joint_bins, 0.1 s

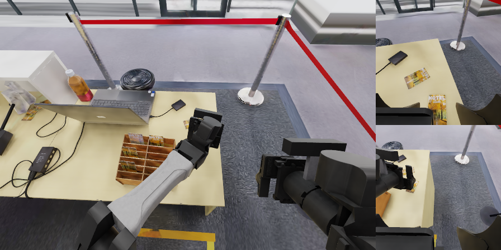R joints -1 73 72 -43 1 0, 334 -256 229, 72 -2 -69, -2 -100 2, 74. L joints -36 142 122 -15 -18 -12, 551 -99 84, 81 -21 -54, -25 -97 0, 74. Camera 221 -35 644, 57 1 -82, 2 -100 0

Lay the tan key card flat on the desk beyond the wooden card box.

128 128 128 128 128 128 254 128 128 128 128 128 128 255
